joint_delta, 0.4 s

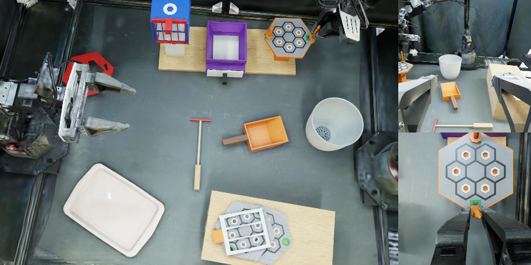R joints -68 4 21 35 60 -90, 313 -232 123, -6 50 -86, 100 10 -1, 8. L joints 2 -56 72 1 -15 -4, 9 177 272, 2 -100 -3, -100 -2 6, 65. Camera -225 24 916, 29 2 -96, 10 -99 1

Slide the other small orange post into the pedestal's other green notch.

R508500500500493510492
